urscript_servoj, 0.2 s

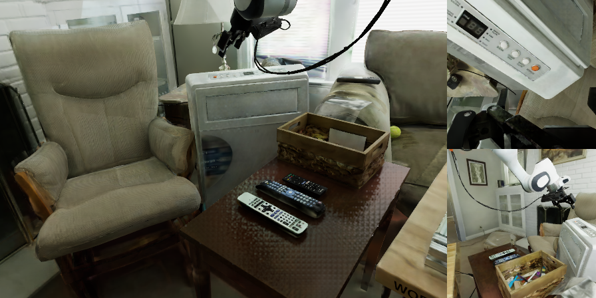R joints -4 38 -2 -95 5 171 -19, 819 -87 351, 58 -6 -81, -12 98 -15, 84. Camera 38 683 541, 65 -60 -46, -70 -72 -6
servoj([-0.0708, 0.6710, -0.0341, -1.6623, 0.0899, 2.9773, -0.3273])
rq_move(1)

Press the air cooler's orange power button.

halt
